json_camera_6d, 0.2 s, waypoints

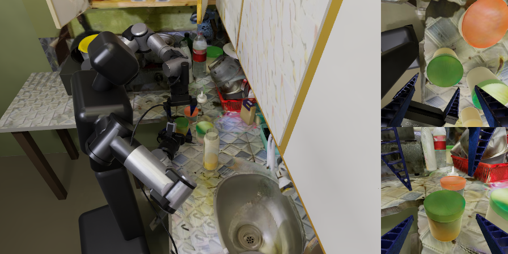R -58 6 1312, 24 -58 78, 97 16 -18, 103. L -49 -60 1299, 1 72 70, 98 -14 13, 102. Camera 986, -1 -72 -69
{"right": {"position": [-0.058, 0.006, 1.312], "rotation": [0.019, -0.797, -0.604, 0.971, 0.159, -0.179], "gripper": 0.103}, "left": {"position": [-0.049, -0.060, 1.299], "rotation": [-0.194, -0.680, 0.707, 0.981, -0.145, 0.130], "gripper": 0.102}}

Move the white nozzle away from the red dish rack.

{"right": {"position": [-0.058, 0.006, 1.312], "rotation": [0.019, -0.797, -0.603, 0.971, 0.159, -0.180], "gripper": 0.103}, "left": {"position": [-0.048, -0.059, 1.301], "rotation": [-0.195, -0.682, 0.705, 0.981, -0.143, 0.132], "gripper": 0.103}}
